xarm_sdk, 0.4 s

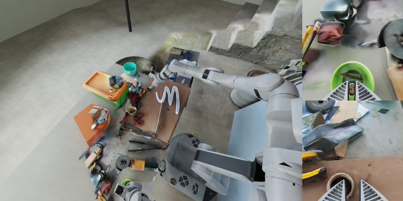R 702 -355 22, 47 -2 -88, -6 -100 -1, 22. L 435 425 105, 34 4 -94, 11 -99 0, 9. Camera 338 315 1007, 25 -46 -85, -88 -47 0
right.set_servo_cartesian([701.6, -354.6, 22.4, -179.3, -28.1, -3.6])
right.set_gripper_position(154)
left.set_servo_cartesian([434.5, 425.0, 105.1, -179.9, -19.9, 6.4])
left.set_gripper_position(63)

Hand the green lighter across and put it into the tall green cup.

right.set_servo_cartesian([703.6, -354.3, 21.3, -179.7, -28.2, -3.1])
right.set_gripper_position(162)
left.set_servo_cartesian([434.8, 422.3, 100.2, -180.2, -19.8, 6.4])
left.set_gripper_position(30)
